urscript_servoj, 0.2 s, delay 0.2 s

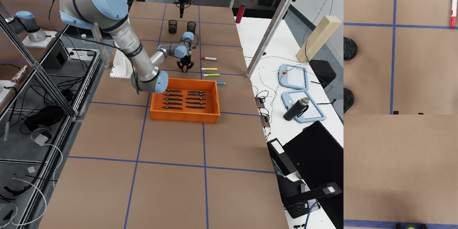R joints 29 -39 73 -83 109 -23, 462 -15 14, 0 0 -100, 100 1 0, 31. L joints -52 -106 -131 -66 -124 -51, 406 352 276, 0 -1 -100, -1 -100 1, 30. Camera 394 -1140 1009, -1 56 -83, 100 6 3
servoj([0.4986, -0.6724, 1.2761, -1.4525, 1.9056, -0.3984]) # right
rq_move(166) # right
servoj([-0.9029, -1.8565, -2.2839, -1.1504, -2.1582, -0.8877]) # left
rq_move(167) # left

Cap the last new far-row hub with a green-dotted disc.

servoj([0.4984, -0.6723, 1.2737, -1.4501, 1.9057, -0.3982]) # right
rq_move(254) # right
